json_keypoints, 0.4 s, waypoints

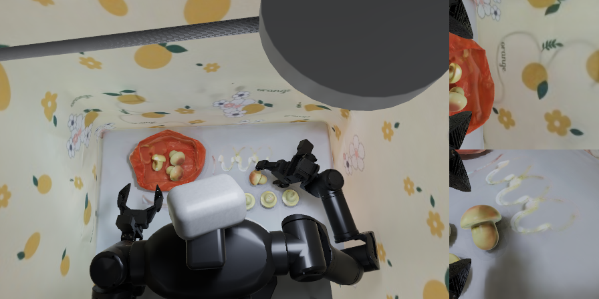R 295 -212 75, 12 43 -89, -55 -72 -42, 87. L 269 236 232, 96 -12 -26, -13 -99 -1, 92. Camera 6 -47 1377, 30 -1 -95, -7 -100 -1
{"right": {"points": [280.4, -264.5, 182.4, 324.9, -174.0, 98.1, 265.4, -250.8, 52.5]}, "left": {"points": [154.0, 251.2, 263.1, 261.7, 180.7, 231.6, 276.2, 292.2, 232.5]}}

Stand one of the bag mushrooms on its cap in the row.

{"right": {"points": [278.5, -291.6, 168.3, 322.7, -211.0, 82.9, 261.2, -239.5, 55.5]}}
